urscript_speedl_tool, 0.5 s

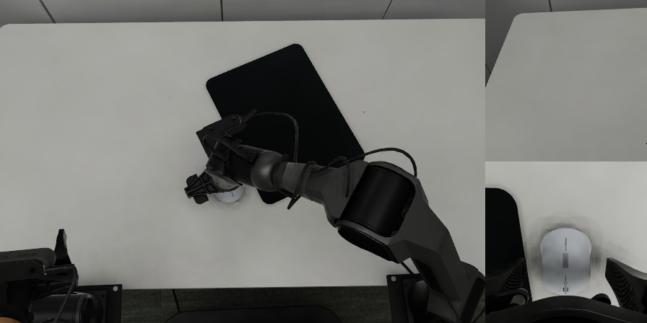R -35 916 261, -6 99 14, -90 1 -44, 94. L -313 672 98, -15 50 85, 99 11 11, 100. Camera 943, 0 95 31, 100 0 0

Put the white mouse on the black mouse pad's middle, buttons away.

speedl(in_tool([0.002, 0.000, 0.000, 0.01, 0.00, 0.00]), a=5) # right
rq_move(83) # right
speedl(in_tool([0.000, 0.000, 0.000, 0.00, 0.00, 0.00]), a=5) # left
rq_move(0) # left
